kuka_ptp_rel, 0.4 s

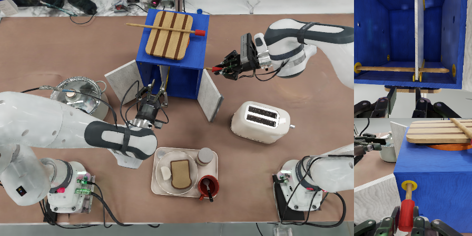R joints 20 -8 9 -143 86 138 -119, 417 -153 261, 10 80 -59, 99 -13 -1, 22. L joints -50 2 -24 -153 121 102 23, 346 102 276, 96 -29 0, 29 96 0, 30. Camera -89 23 1036, 35 0 -94, -1 -100 0

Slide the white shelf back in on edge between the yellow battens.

R: PTP_REL {A1 0.37, A2 1.13, A3 1.00, A4 1.26, A5 0.63, A6 1.01, A7 0.34}
R: GRIP(0.0)
L: GRIP(29.6)
